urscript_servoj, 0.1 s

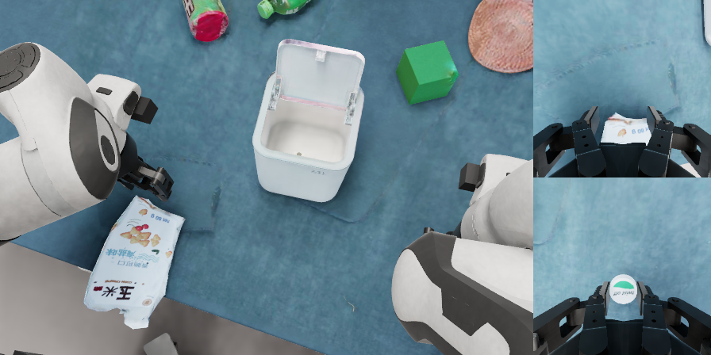R joints 23 -10 -26 -165 -11 158 -41, 361 -253 101, 4 0 -100, 6 -100 0, 29. L joints 15 0 -23 -163 -45 162 -4, 348 210 58, 3 -23 -97, -10 -97 22, 55. Camera 125 -51 860, 34 10 -93, 29 -96 0
servoj([0.3937, -0.1673, -0.4519, -2.8758, -0.1998, 2.7556, -0.7143]) # right
rq_move(167) # right
servoj([0.2617, -0.0026, -0.3946, -2.8501, -0.7785, 2.8203, -0.0702]) # left
rq_move(90) # left

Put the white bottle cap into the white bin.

servoj([0.4074, -0.2699, -0.3800, -2.8640, -0.2162, 2.6651, -0.6072]) # right
rq_move(197) # right
servoj([0.3095, -0.0760, -0.3274, -2.8918, -0.9657, 2.6959, 0.1867]) # left
